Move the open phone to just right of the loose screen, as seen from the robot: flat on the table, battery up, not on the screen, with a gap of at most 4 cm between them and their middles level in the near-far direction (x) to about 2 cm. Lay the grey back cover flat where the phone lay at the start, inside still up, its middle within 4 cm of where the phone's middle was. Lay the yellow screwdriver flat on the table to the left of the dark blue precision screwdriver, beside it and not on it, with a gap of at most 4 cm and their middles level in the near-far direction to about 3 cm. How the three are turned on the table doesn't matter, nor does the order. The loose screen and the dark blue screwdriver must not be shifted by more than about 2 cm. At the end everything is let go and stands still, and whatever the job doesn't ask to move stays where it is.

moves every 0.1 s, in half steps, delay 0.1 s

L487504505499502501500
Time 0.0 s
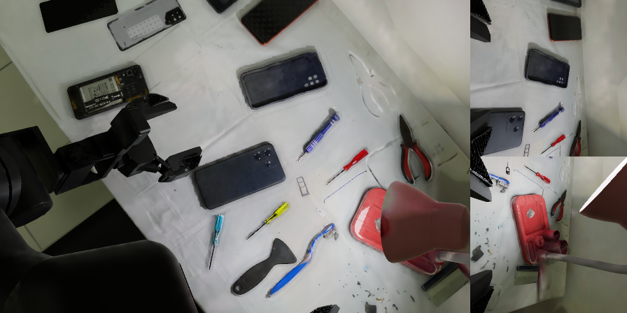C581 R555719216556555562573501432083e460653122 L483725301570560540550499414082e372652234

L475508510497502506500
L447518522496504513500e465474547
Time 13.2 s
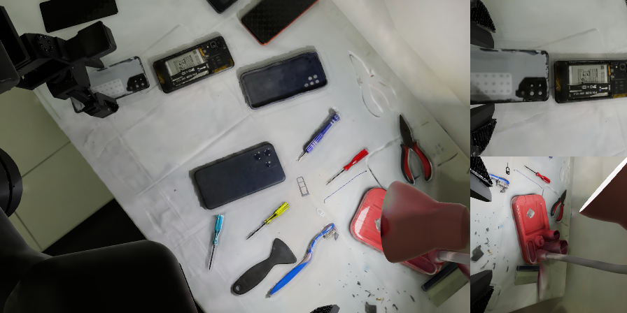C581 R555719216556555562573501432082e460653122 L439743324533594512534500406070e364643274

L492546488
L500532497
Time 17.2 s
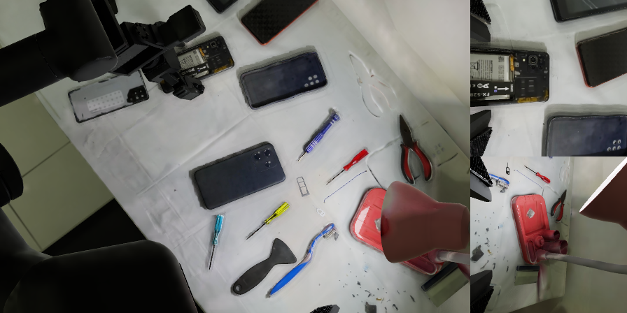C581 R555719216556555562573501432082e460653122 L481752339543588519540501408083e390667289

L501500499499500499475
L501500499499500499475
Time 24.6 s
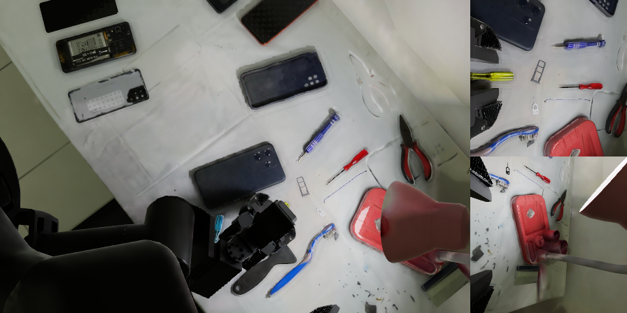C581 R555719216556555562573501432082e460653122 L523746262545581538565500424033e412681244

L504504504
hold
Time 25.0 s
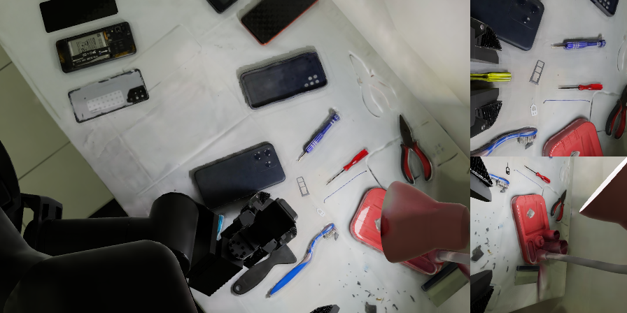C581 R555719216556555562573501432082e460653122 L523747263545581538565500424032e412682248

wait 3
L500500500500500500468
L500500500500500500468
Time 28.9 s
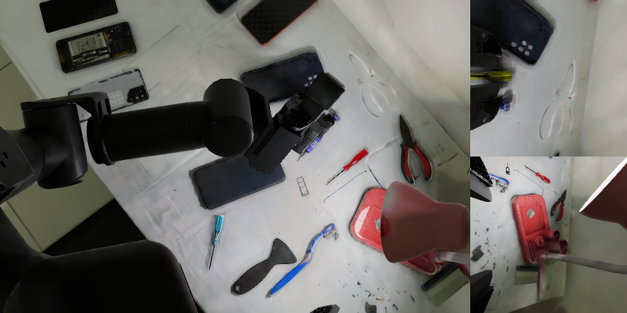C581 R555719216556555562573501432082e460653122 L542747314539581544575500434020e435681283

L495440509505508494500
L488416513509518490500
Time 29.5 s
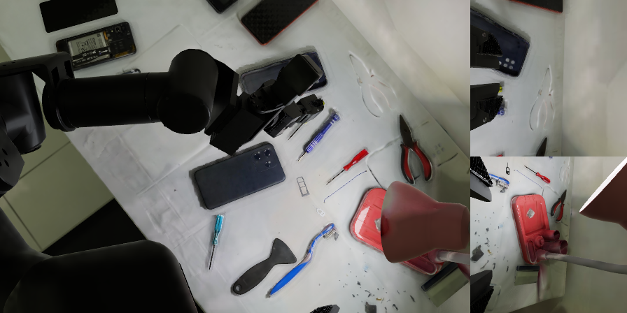C581 R555719216556555562573501432082e460653122 L535731320554573542562499422020e419675295

L485494505501506499500
L493500505
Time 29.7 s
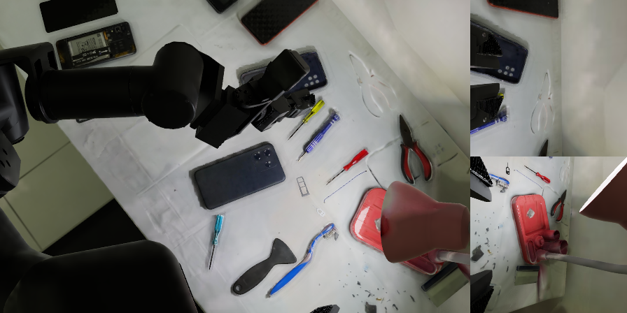C581 R555719216556555562573501432082e460653122 L532730322556572541560500420020e414673297

hold
hold
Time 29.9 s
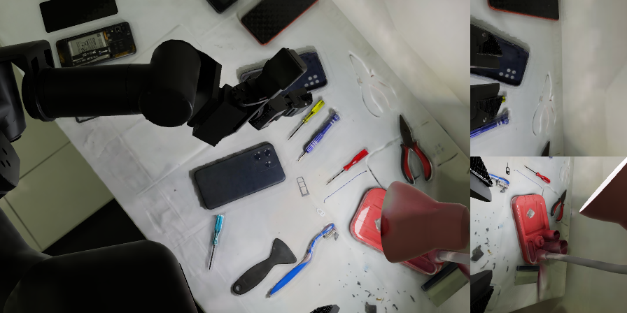C581 R555719216556555562573501432082e460653122 L532730322556572541559500420020e414673297

hold
hold
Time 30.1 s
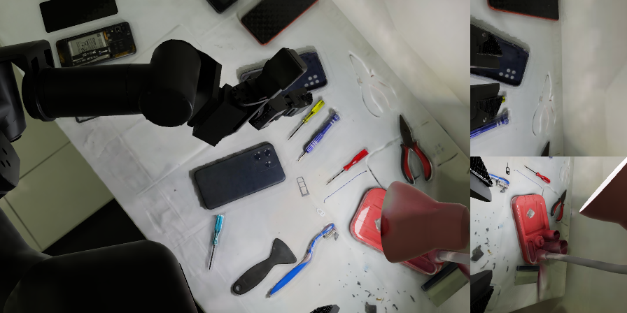C581 R555719216556555562573501432082e460653122 L532730322556572541559500420020e414673297

hold
hold
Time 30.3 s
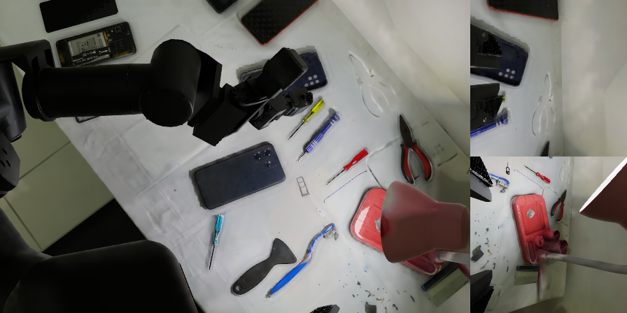C581 R555719216556555562573501432082e460653122 L532730322556572541559500420020e414673297

hold
hold
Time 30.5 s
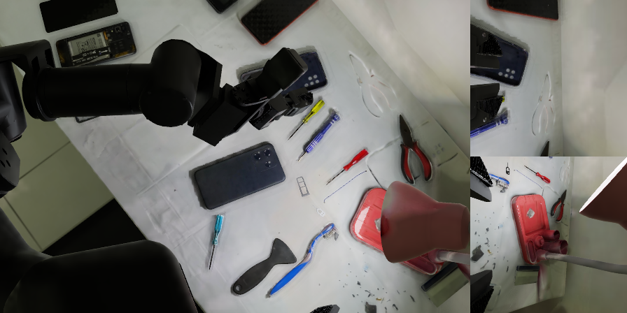C581 R555719216556555562573501432082e460653122 L532730322556572541559500420020e414673297

hold
hold
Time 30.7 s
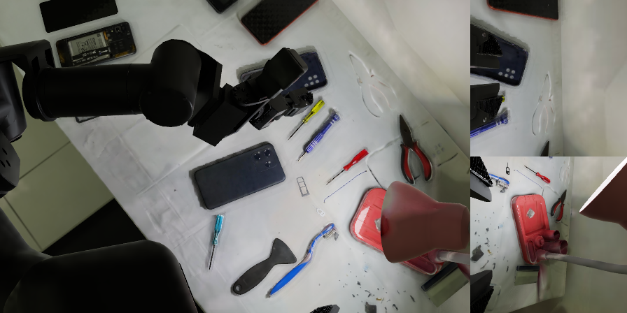C581 R555719216556555562573501432082e460653122 L532730322556572541559500420020e414673297

hold
hold
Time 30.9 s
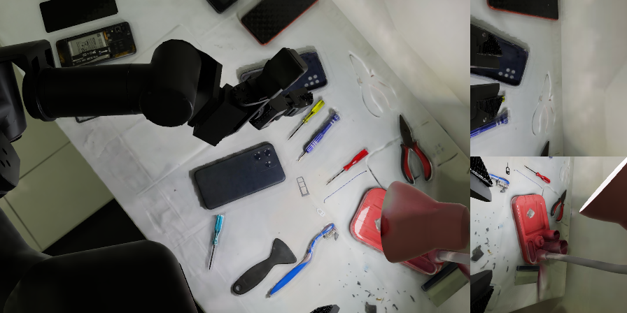C581 R555719216556555562573501432082e460653122 L532730322556572541559500420020e414673297

hold
hold
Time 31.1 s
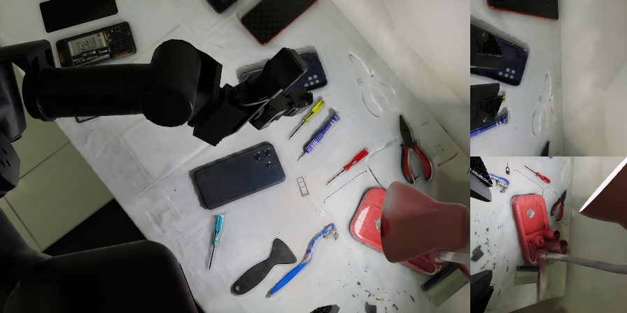C581 R555719216556555562573501432082e460653122 L532730322556572541559500420020e414673297

done
